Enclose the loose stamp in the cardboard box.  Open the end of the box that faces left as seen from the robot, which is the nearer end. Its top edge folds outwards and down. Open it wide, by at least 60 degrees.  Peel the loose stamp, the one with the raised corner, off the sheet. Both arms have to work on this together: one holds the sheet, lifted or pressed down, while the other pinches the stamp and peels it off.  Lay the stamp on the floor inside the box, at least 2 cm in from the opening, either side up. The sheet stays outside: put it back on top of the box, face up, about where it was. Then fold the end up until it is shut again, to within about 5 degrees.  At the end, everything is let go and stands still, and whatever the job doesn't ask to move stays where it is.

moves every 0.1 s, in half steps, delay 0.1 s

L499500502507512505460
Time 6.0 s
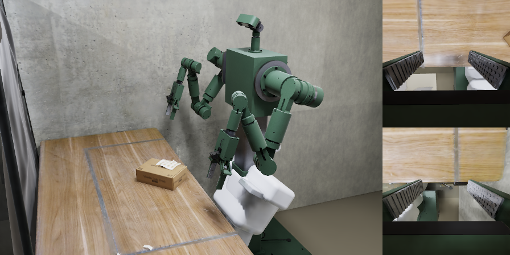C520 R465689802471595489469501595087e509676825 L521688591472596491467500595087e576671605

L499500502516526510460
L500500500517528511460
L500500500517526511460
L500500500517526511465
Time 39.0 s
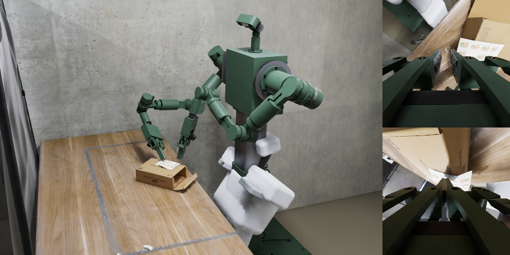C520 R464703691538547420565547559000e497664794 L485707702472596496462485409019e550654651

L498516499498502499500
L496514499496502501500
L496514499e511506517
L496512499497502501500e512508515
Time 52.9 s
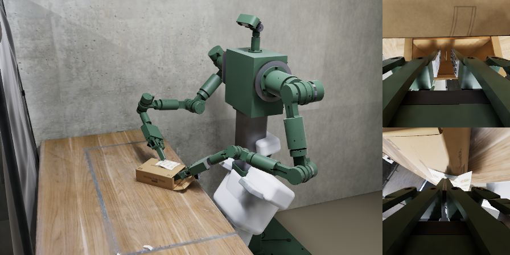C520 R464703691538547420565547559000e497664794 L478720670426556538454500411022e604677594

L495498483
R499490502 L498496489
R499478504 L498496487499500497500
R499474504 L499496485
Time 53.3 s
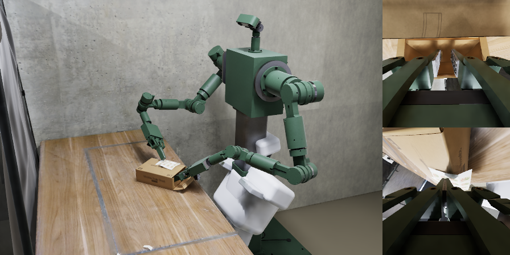C520 R464701691538547421565547559000e497664794 L477719667427558537455500411022e603675591

R499480502 L500496489
R498482506 L505496491497500497500
R498478512 L511494493496500492500
R497476514 L513492494496500492500
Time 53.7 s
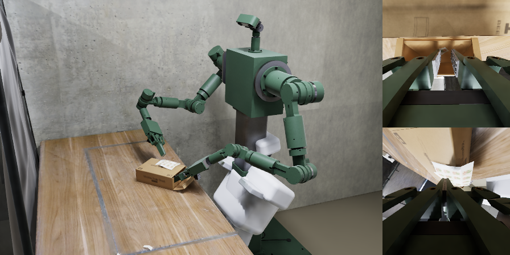C520 R464696693538547421565547560000e497664795 L479718665429561536455500411022e601673588

R498476512 L513492494496500494500
R500476513 L512492496496502494500
R499476515 L515492495496500492500
R498478512 L513492494496500492500
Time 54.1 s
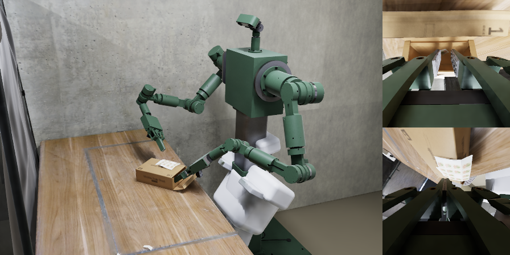C520 R464691696538547421565547560000e496664796 L482717663433566534455499411022e599671586

R498478512 L513492494498500493500
R497486508 L506494496
R497486508 L507494498497500497500e499504508
R500478513 L514492497496500494500e493504508
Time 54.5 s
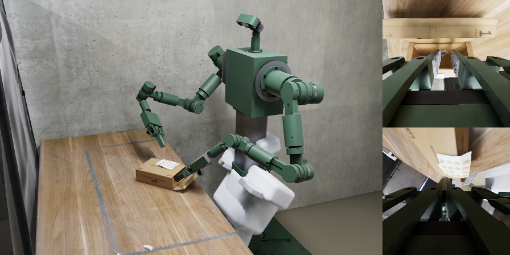C520 R463687698538547421565547560000e496664797 L484716662436569532455499411022e596670585

R498476512 L513490498496502492500
R498476512 L512490496496502492500
R498476512 L512488496496500492500e488502509
R498476512 L514490497496500492500e489506513
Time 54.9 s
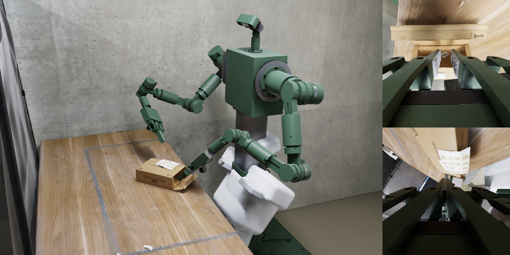C520 R463682701538547421565547560000e495664798 L488714661441575530454500411022e593670586

R497476514 L511488498498500495500
R498478512 L512490496496500494500
R500486506 L507494498
R497454526 L511468500494500487500
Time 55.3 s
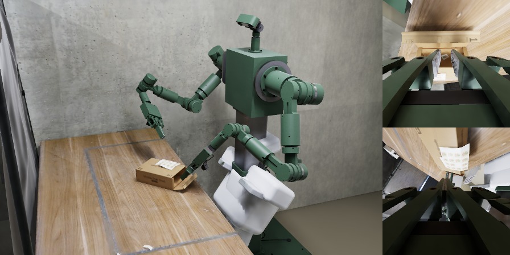C520 R463678703538547421565547559000e493663799 L490712660444577528454499411022e589669587

R496414547 L523444496489500477500
R494446528 L506458500495502492500e453492519
R496490505 L497486503e497508514
hold
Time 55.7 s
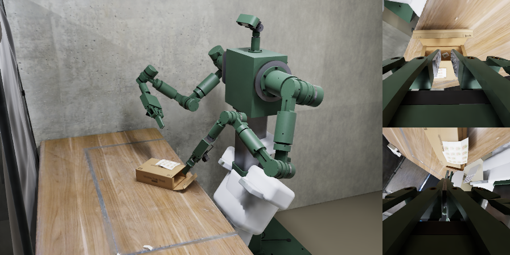C520 R462667709538547421565547559000e490661800 L493705659451584525454499411022e581667589

hold
hold
L508506496
L518512492
L523514489
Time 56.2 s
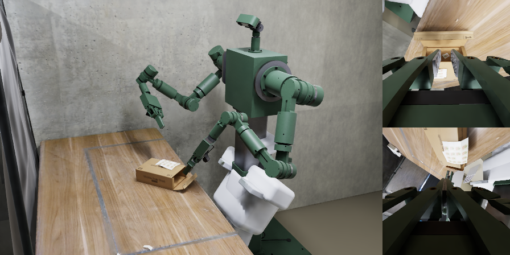C520 R462667709538547421565547559000e490661800 L495706659451584525454499411022e583668589

L523514489
L523514489e532514501
L523514489e533514503
L520514492
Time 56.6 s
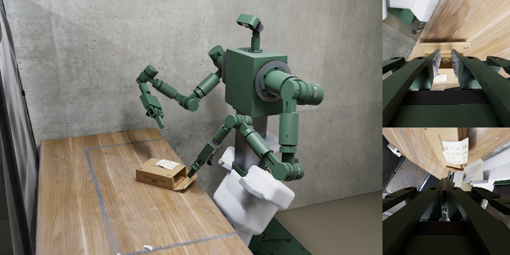C520 R462667709538547421565547559000e490661800 L500709656451584525454499411022e590670588

L515518493
L513522492
L513524492
L513524494
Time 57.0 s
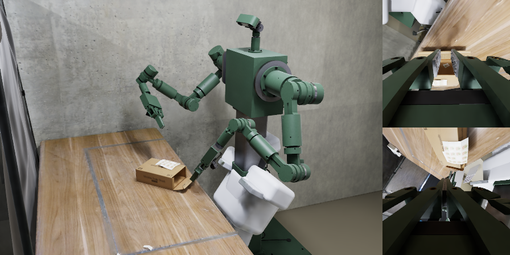C520 R462667709538547421565547559000e490661800 L503713655451584525454499411022e595671586

L513524494
L511518493
L505520498
L497526503
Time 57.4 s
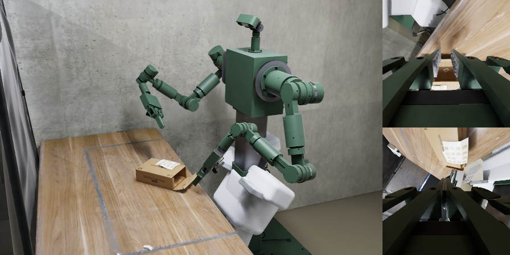C520 R462667709538547421565547559000e490661800 L504718654451584525454499411022e599671586

L495528502
L497516501
L490506505
L479504511
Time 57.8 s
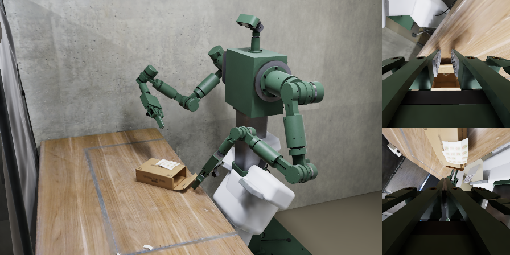C520 R462667709538547421565547559000e490661800 L503722655451584525454499411022e600672587

L484500509
L492494504
L495492502
L494486504
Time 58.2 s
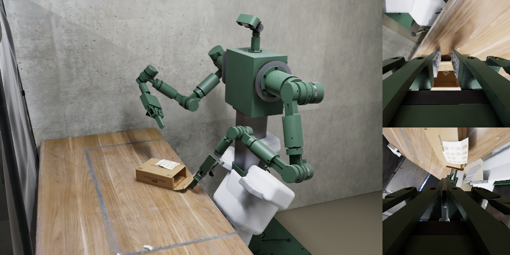C520 R462667709538547421565547559000e490661800 L500721656451584525454499411022e597672588

L492478504
L487476506502498501500
L485476507503498503500
L481476510504500506500
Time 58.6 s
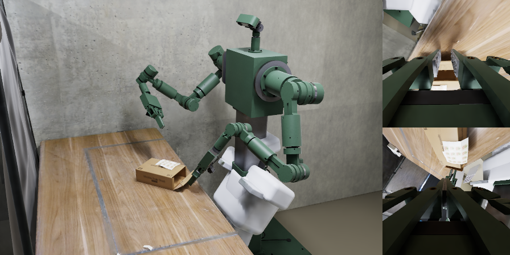C520 R462667709538547421565547559000e490661800 L498716657450583525455500411022e594672589

L479478511504500508500
L479482511504500508500
L479486511504500506500
L485492507e491496497
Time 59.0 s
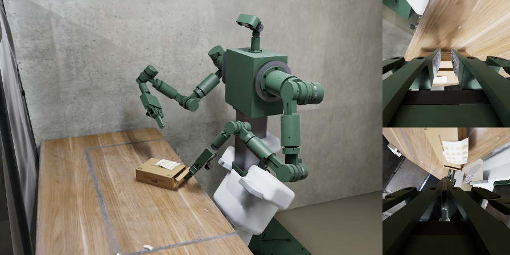C520 R462667709538547421565547559000e490661800 L493712659446579528455500411022e593672590

L482494508502500505500
L477494511503500510500
L487498506
L489500507
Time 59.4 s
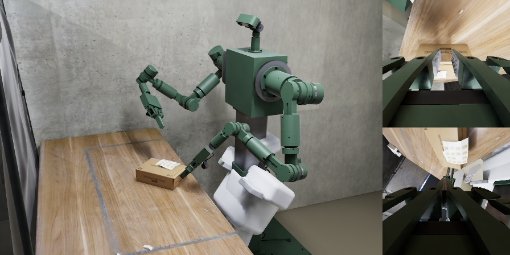C520 R462667709538547421565547559000e490661800 L490711661443577529455499411022e592672590

L484498509
L508478496
L531458484
L537432481
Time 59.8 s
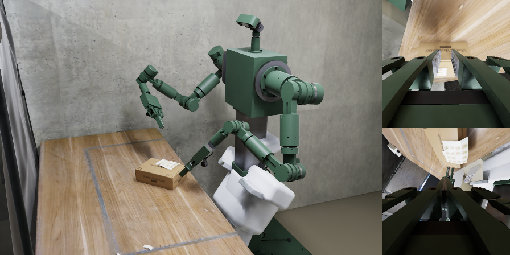C520 R462667709538547421565547559000e490661800 L491706660442577529455499411022e590671590

L536412483
L518446492
L503488499
hold
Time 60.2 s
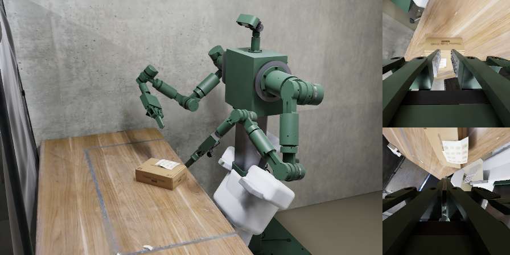C520 R462667709538547421565547559000e490661800 L496695658442577529454499411022e589669587

hold
hold
hold
hold
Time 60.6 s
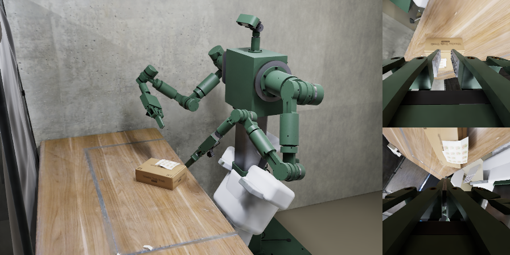C520 R462667709538547421565547559000e490661800 L496695658442577529455499411022e589669587

hold
hold
hold
hold
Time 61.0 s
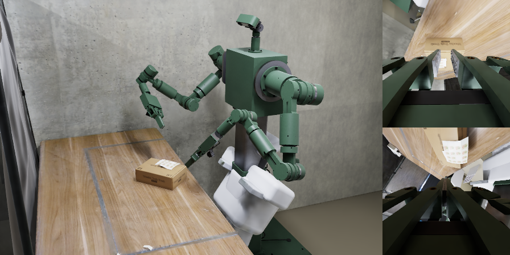C520 R462667709538547421565547559000e490661800 L496695658442577529455499411022e589669587

hold
hold
hold
hold
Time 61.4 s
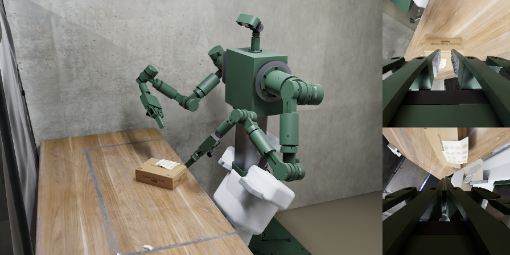C520 R462667709538547421565547559000e490661800 L496695658442577529455499411022e589669587

done
